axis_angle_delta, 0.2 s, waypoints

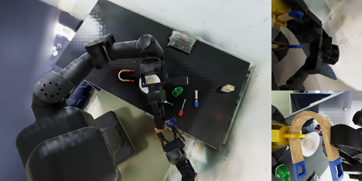R 335 -56 121, 12 87 -48, 96 3 28, 40. L 306 -47 231, -36 -91 -22, -51 -1 86, 6. Camera 228 19 808, 11 19 -98, 87 -49 0

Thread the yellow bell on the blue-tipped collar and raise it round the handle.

right position: -0.1 -0.1 -0.1; rotation: -0.04 1.00 0.00 2.5; gripper: 0.0
left position: -0.5 0.0 0.2; rotation: -0.01 -1.00 0.00 10.6; gripper: 0.0
